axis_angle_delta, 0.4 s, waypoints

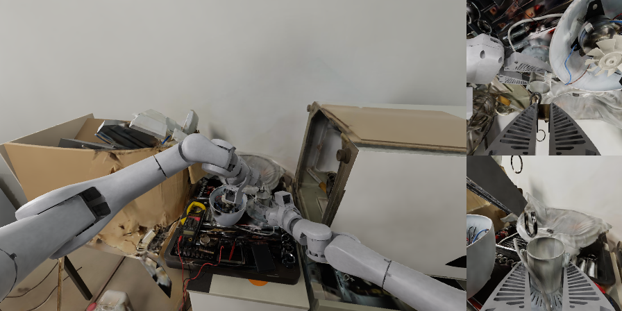R 688 -102 63, 87 32 -37, 34 -94 0, 64. L 665 -64 176, 60 -40 -69, 50 87 -6, 21. Base. Camera 45 31 644, 88 0 -47, 0 -100 1

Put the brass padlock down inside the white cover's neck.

right position: 0.0 0.0 0.0; rotation: -0.46 0.56 -0.69 0.1; gripper: 5.6
left position: 2.5 -2.1 0.3; rotation: 0.83 -0.41 -0.38 7.1; gripper: 1.1
base: 0.0 0.0 -0.1
